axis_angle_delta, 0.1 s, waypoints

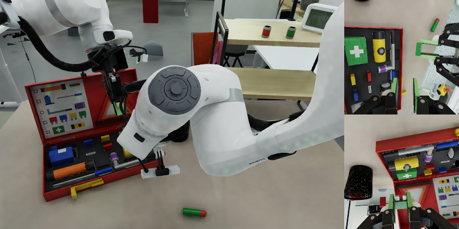R 401 74 147, 60 20 -77, -29 96 3, 25. L 444 149 184, -47 -26 -84, -77 -34 54, 25. Camera -83 26 582, 79 -4 -61, -2 -100 3

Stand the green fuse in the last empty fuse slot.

right position: 0.0 1.4 0.6; rotation: -0.09 -0.52 0.85 3.1; gripper: 0.0
left position: -0.1 -0.3 0.5; rotation: -0.47 0.88 0.03 4.2; gripper: 2.5
